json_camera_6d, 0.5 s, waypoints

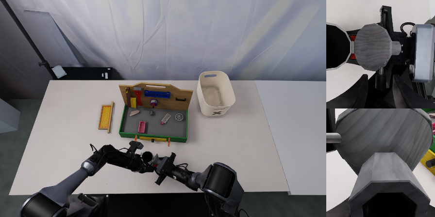R -40 275 904, -77 -16 62, 50 -75 43, 40. L -64 268 809, 71 43 56, 63 -3 -78, 33. Camera 988, 2 -48 -88
{"right": {"position": [-0.040, 0.275, 0.904], "rotation": [-0.396, -0.642, -0.656, 0.505, -0.749, 0.429], "gripper": 0.040}, "left": {"position": [-0.064, 0.268, 0.809], "rotation": [0.317, -0.904, 0.286, 0.627, -0.027, -0.778], "gripper": 0.033}}

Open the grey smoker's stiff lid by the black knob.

{"right": {"position": [-0.032, 0.256, 0.870], "rotation": [-0.399, -0.649, -0.648, 0.508, -0.745, 0.432], "gripper": 0.000}, "left": {"position": [-0.124, 0.250, 0.791], "rotation": [0.295, -0.917, 0.268, 0.661, -0.007, -0.750], "gripper": 0.034}}
